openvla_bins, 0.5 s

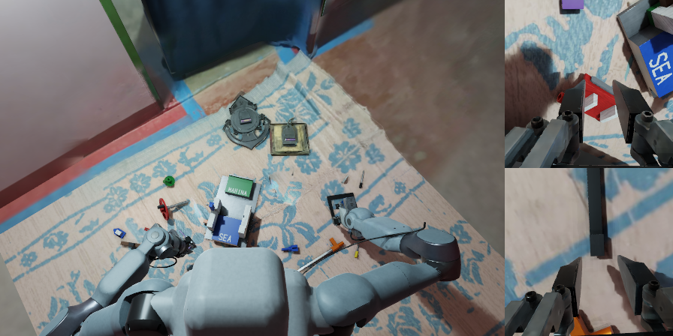R 394 241 1504, -3 16 99, 99 -15 5, 33. L -249 343 1374, 25 31 92, 67 -74 6, 24. Camera 1555, 0 -35 -94

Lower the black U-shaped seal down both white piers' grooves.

130 131 148 128 126 128 76 128 128 128 128 128 128 63
